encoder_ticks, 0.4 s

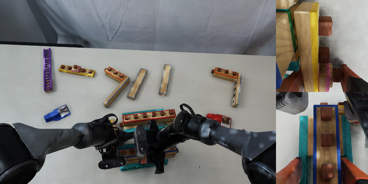R joints 36 106 -50 52 39 -105, 220 -15 59, -8 51 -86, 99 15 -1, 44. L joints -36 110 -51 20 30 108, 268 100 19, 26 4 -96, -19 98 -1, 42. Camera -7 -9 758, 55 3 -83, 5 -100 0
2453,3249,1475,2641,2486,851,44,1635,3296,1467,2279,2384,3272,42

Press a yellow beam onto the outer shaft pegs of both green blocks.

2408,3187,1458,2564,2556,906,46,1635,3296,1467,2279,2384,3272,0
